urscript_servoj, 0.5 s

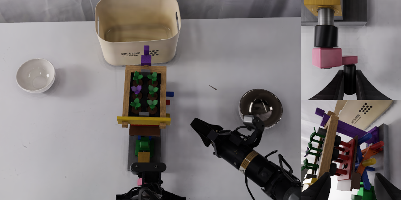R joints -1 85 -23 -48 -49 92, 325 -139 167, 72 64 -27, 8 -47 -88, 53. L joints -72 107 -60 29 40 -86, 195 -13 38, 34 -4 -94, -7 -100 1, 13. Camera -3 -4 968, 45 -1 -89, -3 -100 0
servoj([-0.0253, 1.4795, -0.3959, -0.8458, -0.8593, 1.6082]) # right
rq_move(119) # right
servoj([-1.2554, 1.8650, -1.0507, 0.5034, 0.6996, -1.5038]) # left
rq_move(221) # left

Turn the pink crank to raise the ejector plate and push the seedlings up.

rq_move(118) # right
servoj([-1.2367, 1.8588, -0.9861, 0.5331, 0.6589, -1.5271]) # left
rq_move(255) # left
